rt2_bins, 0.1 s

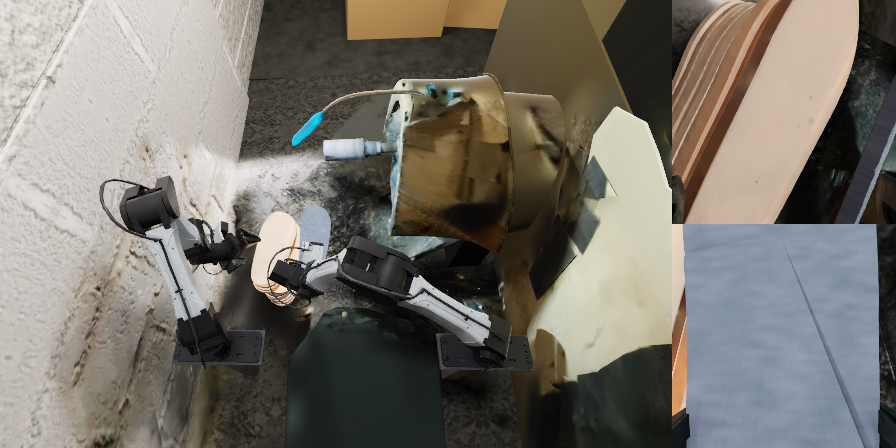R 258 121 206, 58 4 -81, -6 -99 -10, 78. L 323 316 211, 41 -62 -67, 38 -55 74, 93. Camera -163 10 1274, 48 3 -88, 2 -100 -2

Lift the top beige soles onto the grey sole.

0 128 129 127 127 128 128 124 128 128 128 128 128 128 16
